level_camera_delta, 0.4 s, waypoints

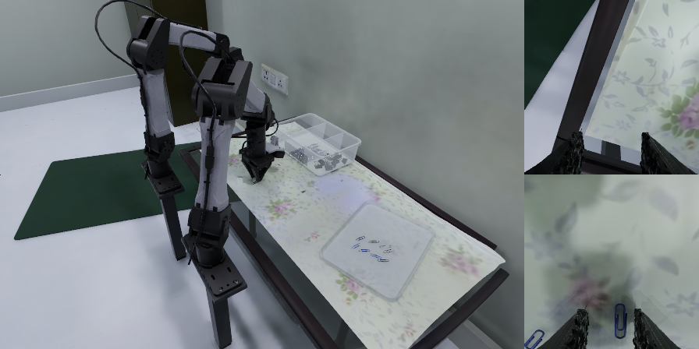R -16 613 819, 0 100 2, 63 1 -77, 28. L -145 506 1057, 0 100 0, 78 0 -62, 36. Camera 631, 0 59 80, 100 0 0

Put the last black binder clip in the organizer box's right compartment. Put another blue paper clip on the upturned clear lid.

R498509490497499500501 L500500500500500500499
